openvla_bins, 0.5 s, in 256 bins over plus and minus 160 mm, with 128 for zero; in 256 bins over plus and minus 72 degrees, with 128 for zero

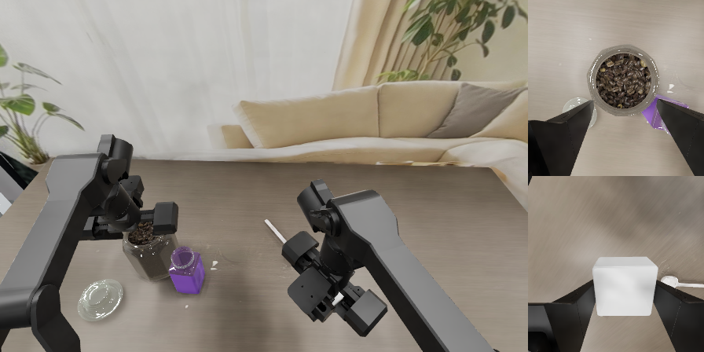R 111 222 528, -2 72 70, -64 -55 54, 54. L -268 125 609, -5 53 84, 99 -6 9, 76. Camera 686, 2 -72 -70

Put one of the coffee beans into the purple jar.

128 128 128 128 128 128 37 124 130 136 131 146 146 46
